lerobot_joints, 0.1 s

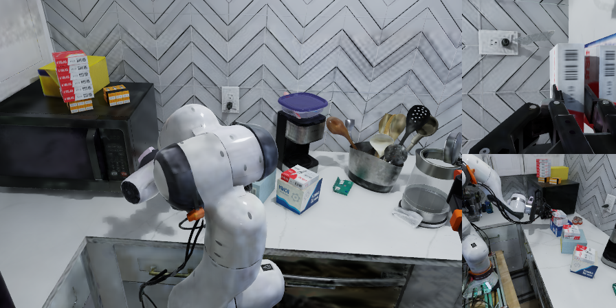R joints 17 -13 8 -144 -108 129 41, 570 108 182, 88 -42 -23, -23 4 -97, 25. Camera -502 21 835, 86 -5 -51, -5 -100 1
{"j1.pos": 17.4, "j2.pos": -12.6, "j3.pos": 8.3, "j4.pos": -144.3, "j5.pos": -108.4, "j6.pos": 128.7, "j7.pos": 41.3, "grip.pos": 28}

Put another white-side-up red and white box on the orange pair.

{"j1.pos": 17.5, "j2.pos": -19.0, "j3.pos": 8.0, "j4.pos": -144.9, "j5.pos": -103.2, "j6.pos": 131.2, "j7.pos": 33.5, "grip.pos": 0}
